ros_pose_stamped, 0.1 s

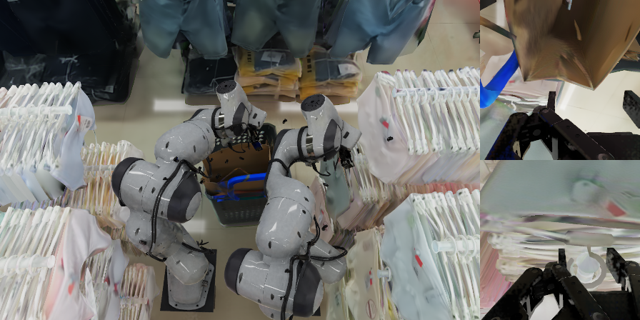R 312 -365 962, -2 -52 -86, 100 7 -7, 49. L 454 -53 831, 0 -32 -95, 95 28 -10, 74. Camera -260 -13 1983, 48 2 -88, 3 -100 -1
right_pose: {position: {x: 0.3122, y: -0.3646, z: 0.9618}, orientation: {x: 0.649, y: 0.711, z: -0.206, w: 0.173}}
right_gripper: {position: 0.0485}
left_pose: {position: {x: 0.4540, y: -0.0527, z: 0.8310}, orientation: {x: 0.583, y: 0.796, z: -0.132, w: 0.096}}
left_gripper: {position: 0.0742}

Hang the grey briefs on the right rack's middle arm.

right_pose: {position: {x: 0.3125, y: -0.3729, z: 0.9615}, orientation: {x: 0.648, y: 0.712, z: -0.205, w: 0.174}}
right_gripper: {position: 0.0180}
left_pose: {position: {x: 0.4540, y: -0.0528, z: 0.8311}, orientation: {x: 0.584, y: 0.796, z: -0.131, w: 0.096}}
left_gripper: {position: 0.0747}
